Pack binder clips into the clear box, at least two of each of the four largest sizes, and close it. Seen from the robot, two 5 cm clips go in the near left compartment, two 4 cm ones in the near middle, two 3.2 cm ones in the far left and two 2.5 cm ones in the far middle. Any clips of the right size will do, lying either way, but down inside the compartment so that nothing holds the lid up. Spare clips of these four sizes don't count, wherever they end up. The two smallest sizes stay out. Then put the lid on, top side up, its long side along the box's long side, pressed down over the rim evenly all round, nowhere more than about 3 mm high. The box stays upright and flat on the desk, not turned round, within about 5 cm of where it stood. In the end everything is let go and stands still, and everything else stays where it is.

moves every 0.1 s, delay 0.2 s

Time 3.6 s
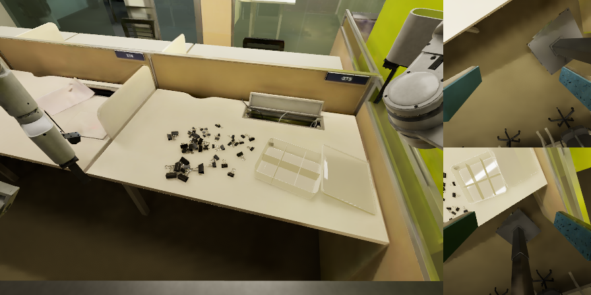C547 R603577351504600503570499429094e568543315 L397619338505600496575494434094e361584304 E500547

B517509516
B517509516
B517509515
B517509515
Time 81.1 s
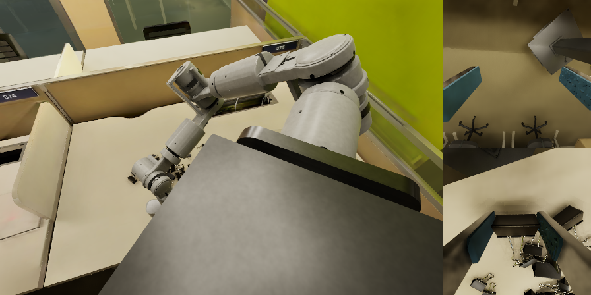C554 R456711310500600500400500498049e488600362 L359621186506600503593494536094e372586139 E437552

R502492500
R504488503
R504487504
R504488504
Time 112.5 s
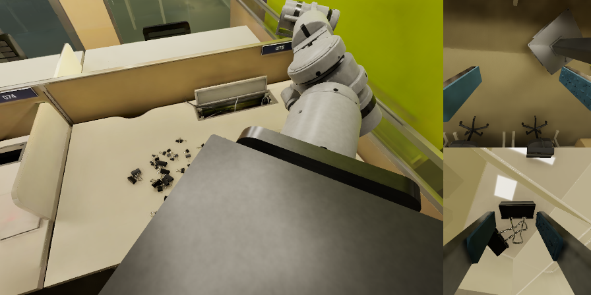C554 R563713385499600500583501556049e566564397 L359621186506600503593494536094e372586139 E437552

R500494500
R500488500
R500486501
R500486501
R499489500
R499489501
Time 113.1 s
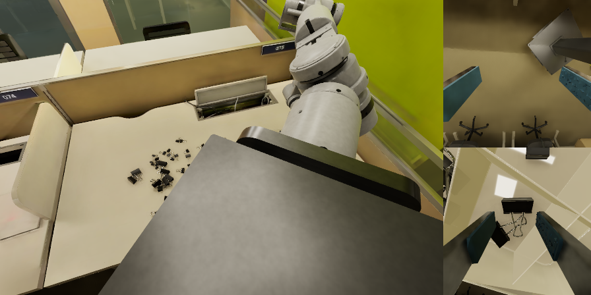C554 R563709384499600499583501556049e567561396 L359621186506600503593494536094e372586139 E437552

R499487501
R499486501
R499486501
R499489500
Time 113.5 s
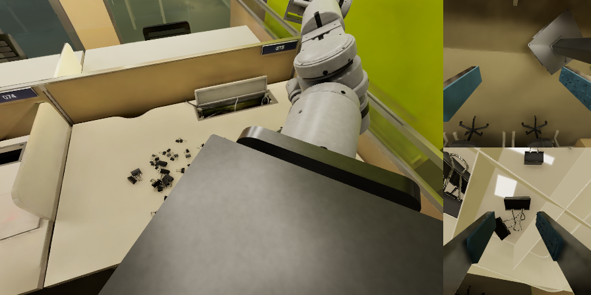C554 R563703385499600500583501556049e570555396 L359621186506600503593494536094e372586139 E437552

R499489500500501500490
R500487500500500500490
R499486501501501500495
R499486501
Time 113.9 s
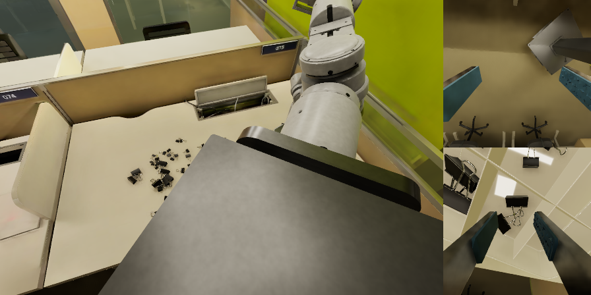C554 R563698385500600500583500556042e575551394 L359621186506600503593494536094e372586139 E437552

R499486501
R499486501
R499486501
R500492500
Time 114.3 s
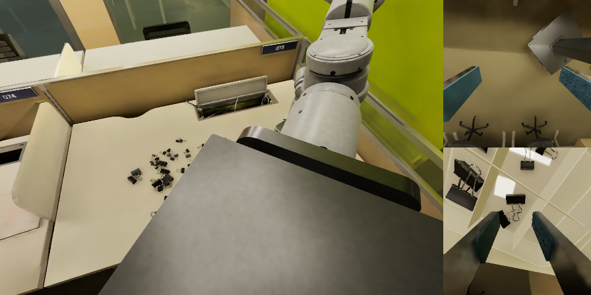C554 R563692385500600500583499556039e585547388 L359621186506600503593494536094e372586139 E437552

R500498500
hold
hold
hold
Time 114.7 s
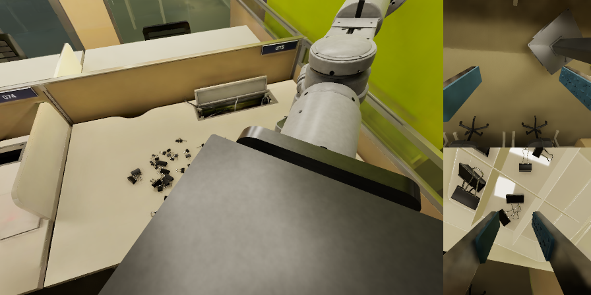C554 R563690385500600501584500555039e591546384 L359621186506600503593494536094e372586139 E437552

R503500499499498499500e498500501
R511503495497494495500e491500506
R521505490496488490500e482502513
R531506487494482486500e473504517
R543506485491477482500e465509521
R550503484488473478500e456514523
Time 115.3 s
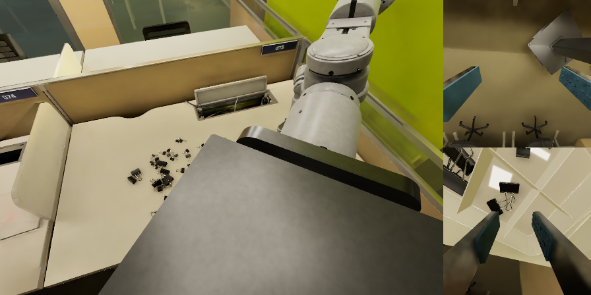C554 R570691382511599496575494566039e585548388 L359621186506600503593494536094e372586139 E437552

R550499488486469477500e449521522
R556495488483465475500e445529519
R555490493481463473500e442538514
R550487497479461473500e441546506
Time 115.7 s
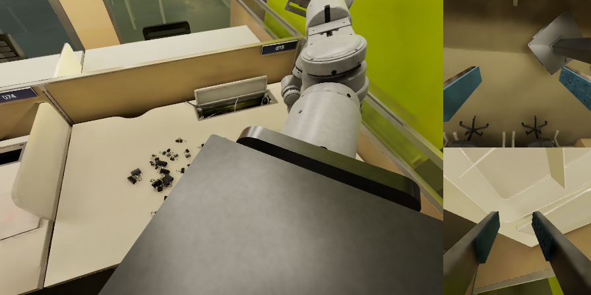C554 R591692376546588491536491593039e566555396 L359621186506600503593494536094e372586139 E437552

R543485501477460473500e442554498
R534485504476460473500e445560488
R523488503475461473500e450565478
R513492502474462474500e457567468
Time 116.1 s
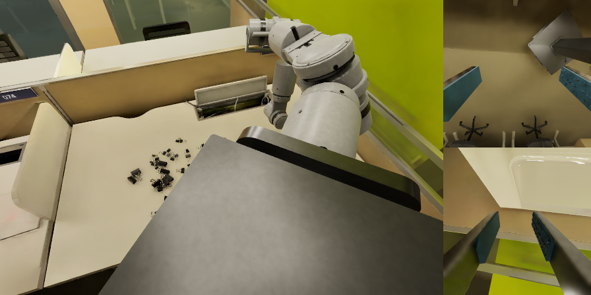C554 R613686375580560505478521595039e542576398 L359621186506600503593494536094e372586139 E437552

R504497498474463476500e464564460
R495502492475465478500e471562452
R489507487476468481500e478556448
R485510481478471483500e485548446
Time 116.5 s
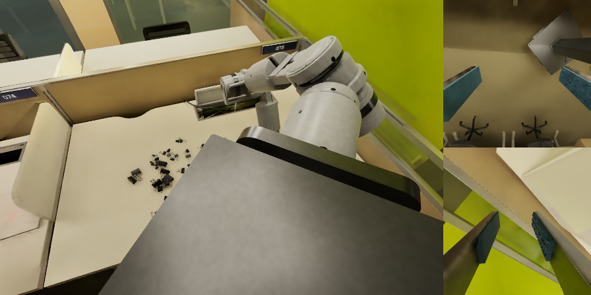C554 R618683375586535536450567555039e524603384 L359621186506600503593494536094e372586139 E437552

R483511475480473485500e491542445
R484511472483477488500e495534448
R485510473486481490500e497526455
R487508475488485492500e499518463
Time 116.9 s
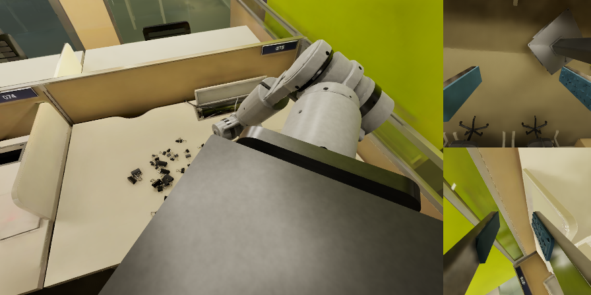C554 R611687368573531561456590508039e517623362 L359621186506600503593494536094e372586139 E437552

R491506480491490495500e500512473
R495503488496494497500e500506484
R498500496e501502494
hold
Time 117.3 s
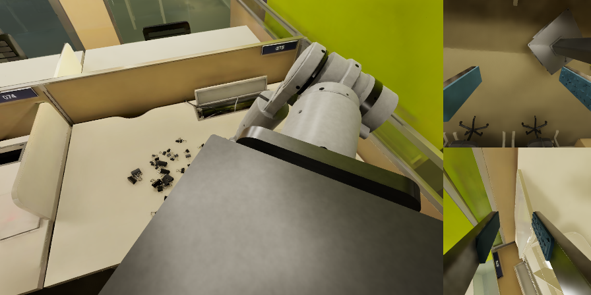C554 R606690359563534570466593486039e516631348 L359621186506600503593494536094e372586139 E437552

hold
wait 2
R501505504
R501509508
R501509509
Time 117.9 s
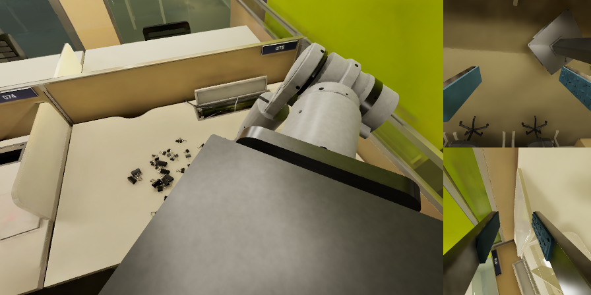C554 R606691358562533571467593485039e517631346 L359621186506600503593494536094e372586139 E437552

R502509509
R502510509
R501510509
R501509509500501501500
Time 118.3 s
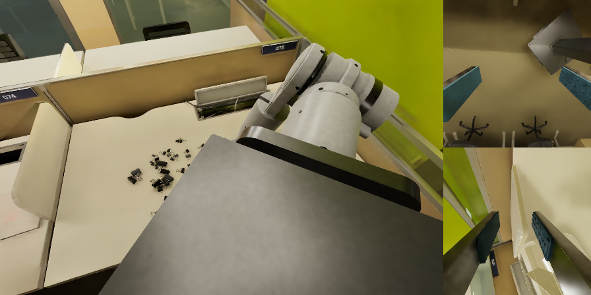C554 R606695361562534571467593484039e518632347 L359621186506600503593494536094e372586139 E437552

R502508509
R503506511
R504504512
R504503512
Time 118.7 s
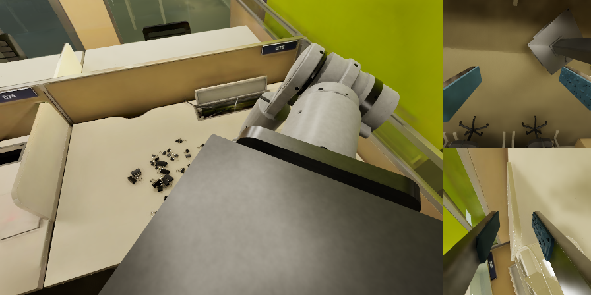C554 R607699365562535570466593484039e519631348 L359621186506600503593494536094e372586139 E437552

R505503512
R505504512
R504503511
R502501506501500500462
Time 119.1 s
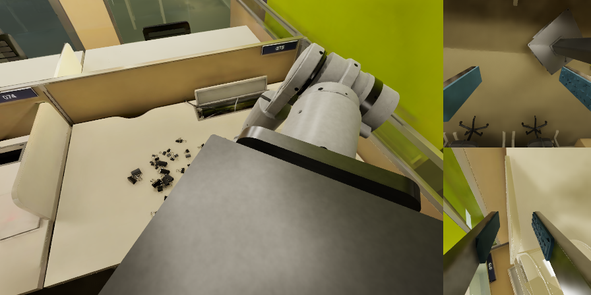C554 R608701370562535570466593484039e521631351 L359621186506600503593494536094e372586139 E437552

R501500501501500500462
R501499499500500500473
R501499499500500500487
R500500500500500500487
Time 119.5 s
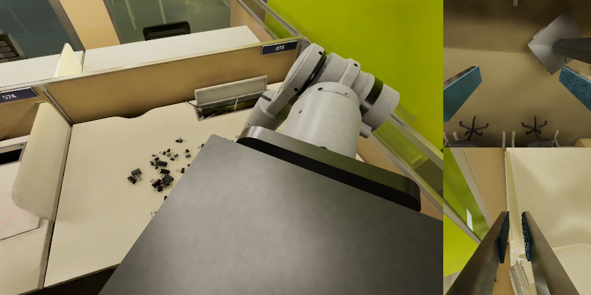C554 R610702373562534570466593485014e522631351 L359621186506600503593494536094e372586139 E437552

R500500500500500500487
R496495499501498497490
R492491498503497494490
R490490497503497493490
R491491497503498493490
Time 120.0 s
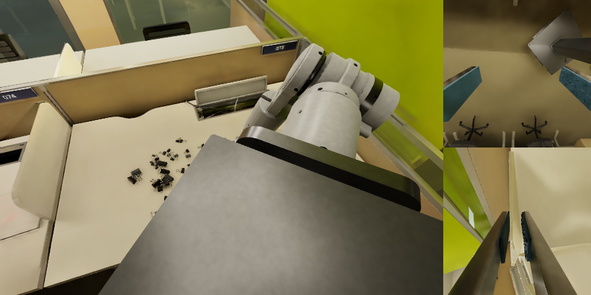C554 R609700374562530572470594487013e522631350 L359621186506600503593494536094e372586139 E437552

R492491497503498494490
R492489496503497494490
R491489496504497493490
R492491497504497494490
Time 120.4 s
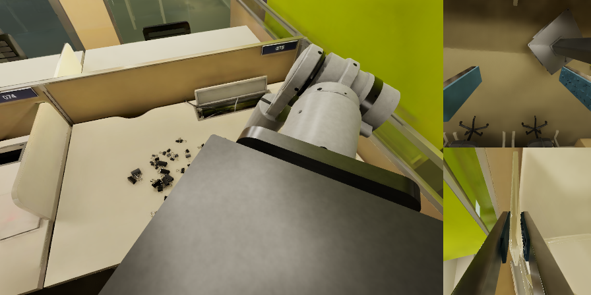C554 R605696373562521576481597489012e521633346 L359621186506600503593494536094e372586139 E437552

R492491497503497494490
R491489496503497493490
R490489496504497493490
R492491497503498494490
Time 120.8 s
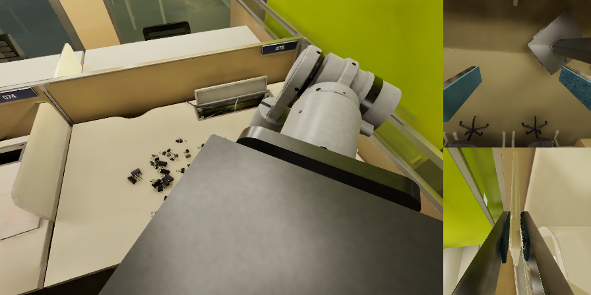C554 R601692371560511579491599493012e521635341 L359621186506600503593494536094e372586139 E437552

R496495498502499497490
R499498499
hold
hold
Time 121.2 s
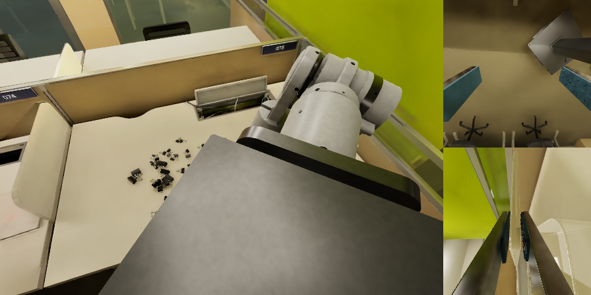C554 R598690370558504581498600496012e522636338 L359621186506600503593494536094e372586139 E437552

hold
R502497505500497499490e504501500
R506491518501490497490e516504497
R509485532503480494490e533508492
R508480539502472492490e548510487
R502479536500465491490e557507485
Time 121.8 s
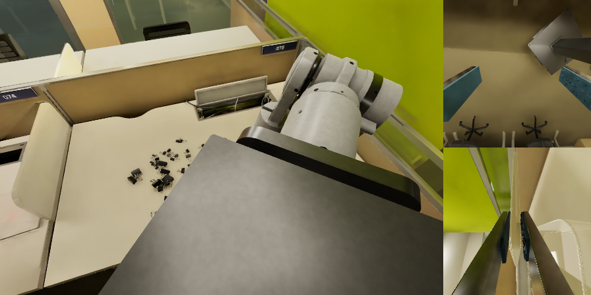C554 R599688375548502588502600497012e528637336 L359621186506600503593494536094e372586139 E437552

R495482526497461492490e565503482
R489486510494460494490e566497482
R486492493490460496490e565491483
R488495479487464498490e559487484
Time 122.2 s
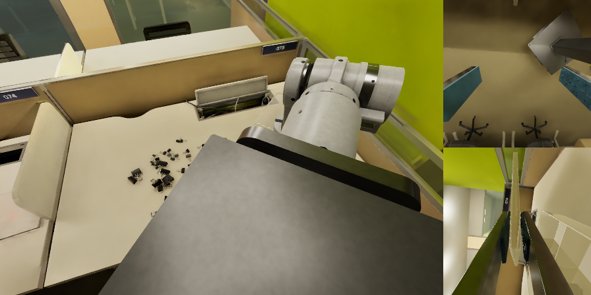C554 R598680388496500600513599500012e551640329 L359621186506600503593494536094e372586139 E437552

R492497470486471499490e549485487
R496498472488479500490e536486491
R499498481493488500490e522490494
R500498493498495500490e509496497
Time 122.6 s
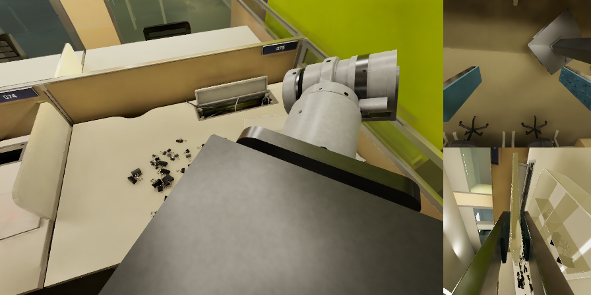C554 R593678379449518584517598490012e574635323 L359621186506600503593494536094e372586139 E437552

R500499499
hold
hold
hold
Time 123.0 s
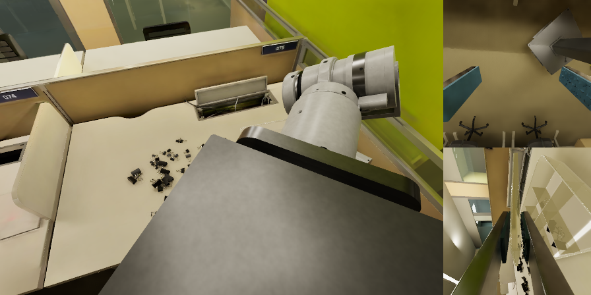C554 R593678376443521579518598487012e579633321 L359621186506600503593494536094e372586139 E437552

R501506500500501501490
R501512499501501502490
R501513499501500502490
R501512499501500502490
R501512499501500502490
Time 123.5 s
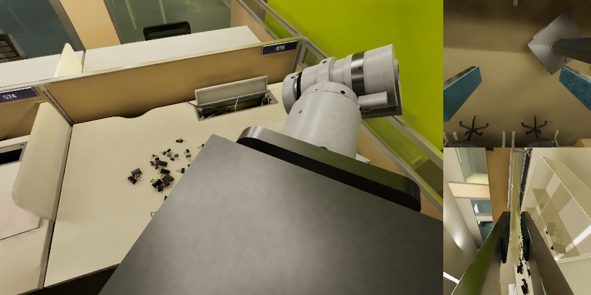C554 R593681378443518580516598489012e583631320 L359621186506600503593494536094e372586139 E437552

R502512499501500502490
R502512499501500502490
R502512498501500503490
R502516499
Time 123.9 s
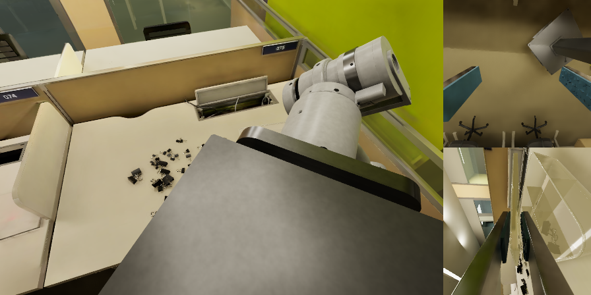C554 R594687376443516580513599490012e594625313 L359621186506600502593494536094e372586139 E437552

R501516499501500502490
R504509498 L500496500
R507504496 L501494500
R508501496 L501492500
